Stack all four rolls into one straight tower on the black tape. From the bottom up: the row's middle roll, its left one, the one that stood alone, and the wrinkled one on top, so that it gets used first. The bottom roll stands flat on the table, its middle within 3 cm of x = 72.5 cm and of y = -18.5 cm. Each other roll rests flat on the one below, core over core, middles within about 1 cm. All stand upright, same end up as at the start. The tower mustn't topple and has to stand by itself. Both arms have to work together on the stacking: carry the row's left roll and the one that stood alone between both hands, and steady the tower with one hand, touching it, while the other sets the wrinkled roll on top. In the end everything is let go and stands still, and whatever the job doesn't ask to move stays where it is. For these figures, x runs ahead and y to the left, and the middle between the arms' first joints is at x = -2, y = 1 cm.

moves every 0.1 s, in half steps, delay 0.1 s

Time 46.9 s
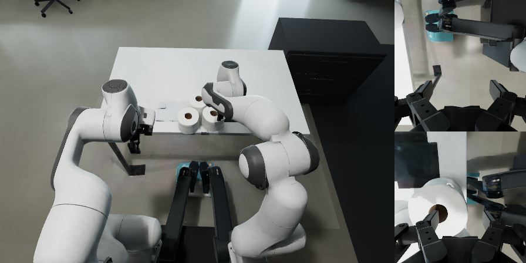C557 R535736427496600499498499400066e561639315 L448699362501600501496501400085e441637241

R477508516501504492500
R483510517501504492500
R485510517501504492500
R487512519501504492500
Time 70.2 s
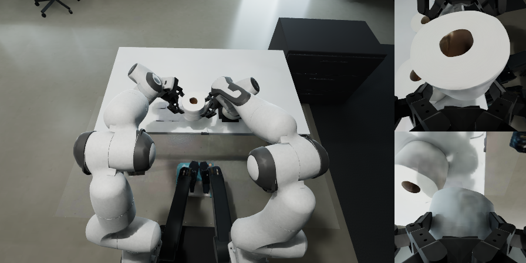C557 R515729432437575521483513402084e566637311 L494728435566575502487514402085e448639322

R555482516496492498500 L617494508492500503500
R550488529496490498500 L614502523492498503500
R551492541498490498500 L613506535492498503500
R553498551498490498500 L615514544492498503500
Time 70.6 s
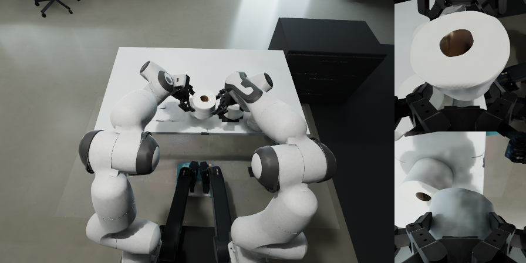C557 R529726434437576518485511402084e569636311 L508725436566575503489514402085e451640322

R554504557498490500500 L616518550492498503500
R554508559498488500500 L618522554492500503500
R529506546498490500500 L593520542494500504500
R531506546498490500500 L593518542494500504500
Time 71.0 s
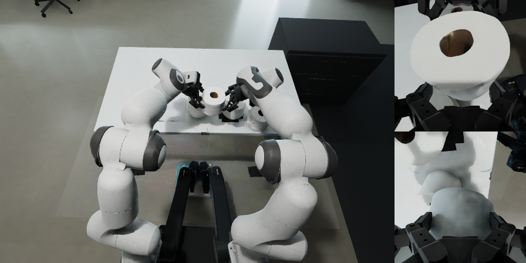C557 R541726440437576517487511402084e573640316 L520725442566575504491513401085e455644327

R533504546498490498500 L595516544494500504500
R543502549498490498500 L605514547494498504500
R529500540498490498500 L591514536
R535504542498490498500 L597516540
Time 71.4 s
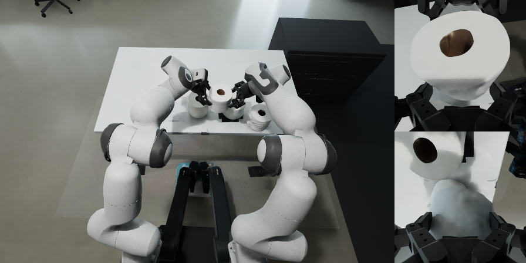C557 R551727446437576517488511401084e577644322 L529726448566575504493512401085e459650332

R539506546498488500500 L601518541496498502500
R545504551498488498500 L607518547
R531504540498488498500 L593516538
R527506538498490498500 L589518538
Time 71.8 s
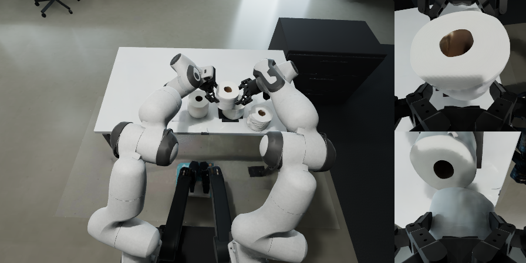C557 R560727451436576515490511401084e581649327 L539726453566575505494512401085e464656337

R520508535498490498500 L582520535496500504500
R518508533498490498500 L580520531
R514506527496490498500 L576518527
R505506522496490500500 L567516520496500502500
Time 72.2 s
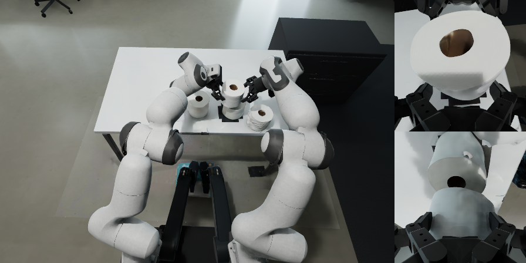C557 R568728456437576515490512401084e584654332 L547728458565576506495512401085e467663342

R497506516496490500500 L559518516
R491506513496490498500 L553518511
R489506509496490498500 L551518509
R488506507496490498500 L551516507
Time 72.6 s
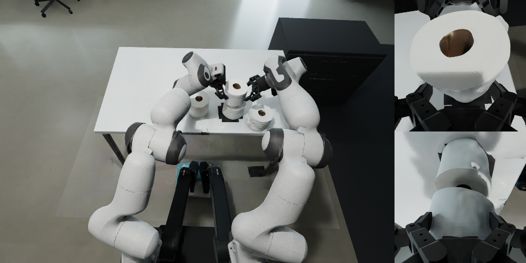C557 R572729460436575515491512401084e586659335 L551729460565575507496512401085e470668344

R488506505496490498500 L550516505
R484506501496490498500 L546516503
R480508499496490498500 L542518499
R476510498496490498500 L538520497
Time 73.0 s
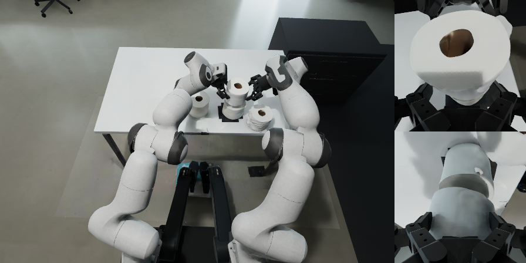C557 R574730461436575515491512401084e587661337 L553730462565575507496512401085e471671346

R474506496496490498500 L536518496
R472504494496490498500 L534514494
R471502492496490498500 L534510492
R471500492496490498500 L534510492
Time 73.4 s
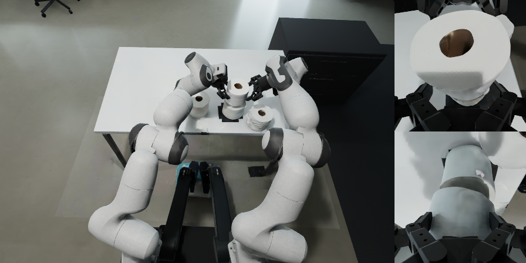C557 R575731462436575515492512401084e588662337 L554731462565575507496512401085e471673346

R471500492496490498500 L534510492
R471500492496490498500 L534510492
R471500492496490498500 L534510492
R471500492496492498500 L534510492
R471504492496492498500 L534512492
R473506490496492498500 L536514492
R473514490496492498500 L537520490
R475520490496492498500 L537526490
R475526488496492498500 L539532489
R477530489496492498500 L539534489
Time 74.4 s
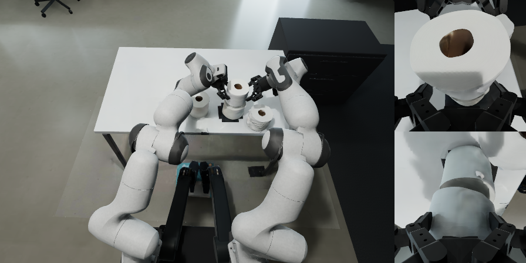C557 R575732461436575514492512401084e588663338 L554732462565576506496512401085e471673347

R475524490498492496500 L539530489
R475522492498492496500 L538528492
R473522492498492496500 L536528492
R473522492498492496500 L536528492
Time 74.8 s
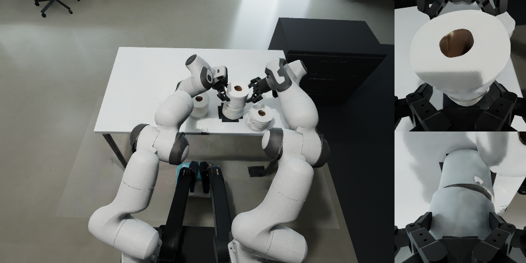C557 R575736461435575513492511401084e588664338 L554735462565576506496511401085e472674347

R471522492498492496500 L536528492
R471522492500492496500 L534526492
R471516492498492496500 L534522492
R471516490498492496500 L534522492
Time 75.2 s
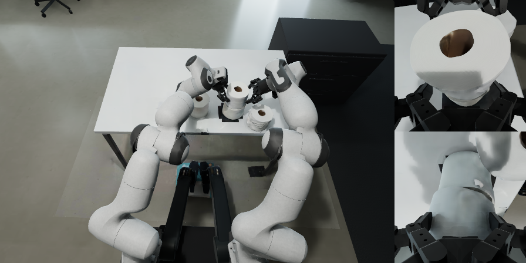C557 R576737461435575513492511401084e588664339 L554737462565576506496510401085e472675347

R471514490498492496500 L534522492
R471514490498492496500 L534522492
R471514490498492496500 L534520492
R471514490498494496500 L534520492
R471514490498494496500 L534520492
R471512490498494496500 L534520492
R481512491498492496500 L522518493
R491510491498492496500 L512516495
R516506493498494496500 L486510499
R540502493498494496500 L460506501
R550500495498494496500 L450504503
R554500496498494496500 L446502502
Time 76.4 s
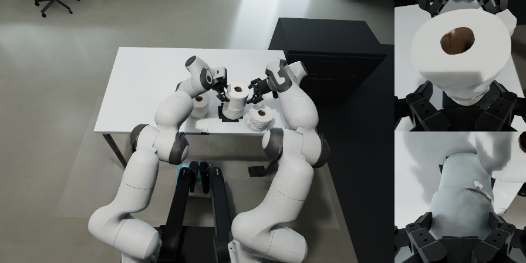C557 R577737461435575513493511401084e589665339 L553737463565576506496511401085e471675347

R544494499498496496500 L460488495
R530486500498496494500 L475476488
R518458501498496494500 L485446481
R512432499495496492500 L485422479496504502500
